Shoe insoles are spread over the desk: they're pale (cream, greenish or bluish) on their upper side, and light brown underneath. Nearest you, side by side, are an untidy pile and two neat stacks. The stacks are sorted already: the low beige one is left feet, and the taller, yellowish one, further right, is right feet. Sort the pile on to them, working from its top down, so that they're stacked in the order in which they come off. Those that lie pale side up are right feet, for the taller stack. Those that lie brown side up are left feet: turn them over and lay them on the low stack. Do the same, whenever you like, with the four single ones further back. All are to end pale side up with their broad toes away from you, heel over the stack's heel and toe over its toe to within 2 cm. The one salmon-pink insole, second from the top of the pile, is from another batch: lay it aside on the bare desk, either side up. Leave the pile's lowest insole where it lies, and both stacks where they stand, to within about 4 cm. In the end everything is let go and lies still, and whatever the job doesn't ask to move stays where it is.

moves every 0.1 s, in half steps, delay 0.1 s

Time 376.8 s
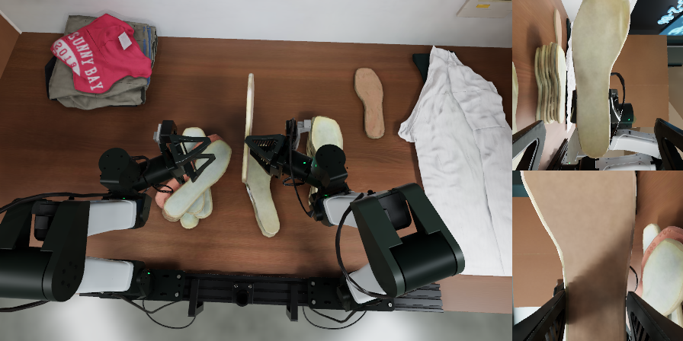C572 R496658319410503544503600498051 L476657315592500539499400502094

R493490507
R495490508
R496488509
R497490508
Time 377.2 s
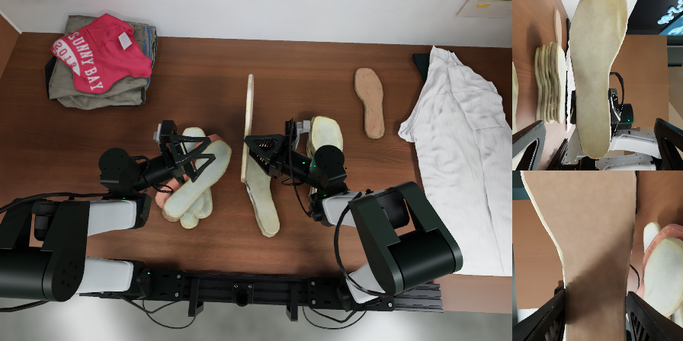C572 R495658319410503544501600496051 L476657315592500539499400502094

R496488507
R497488508
R498492506
R499496502
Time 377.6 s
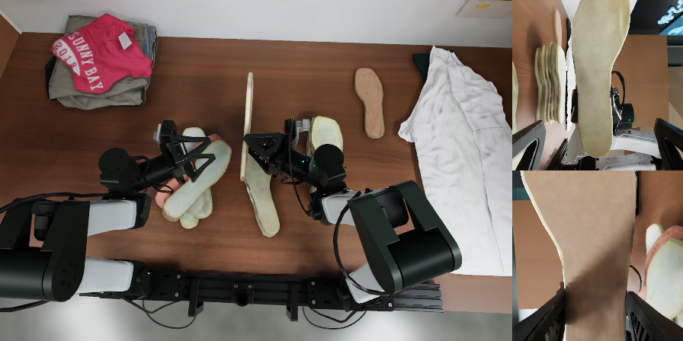C572 R495657320410502544501600497051 L476657315592500539499400502094

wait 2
L508500495500502500500
L518500488500506500500
L540502478501512503500
L562504466501516503500
